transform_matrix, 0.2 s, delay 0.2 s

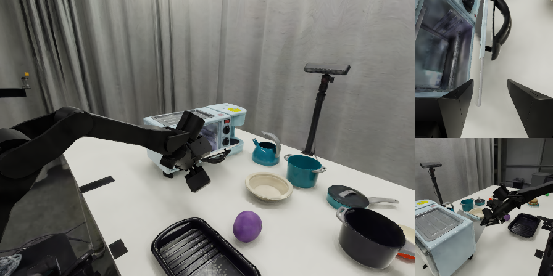R 549 136 103, 62 44 -65, -5 -81 -59, 50. Camera 161 -329 448, 65 66 -38, 71 -70 1
matrix: 0.783 -0.048 0.620 0.549 -0.394 -0.809 0.435 0.136 0.481 -0.586 -0.653 0.103; gripper: 0.050

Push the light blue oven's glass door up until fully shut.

matrix: 0.846 0.015 0.534 0.548 -0.246 -0.877 0.413 0.133 0.474 -0.480 -0.738 0.063; gripper: 0.061
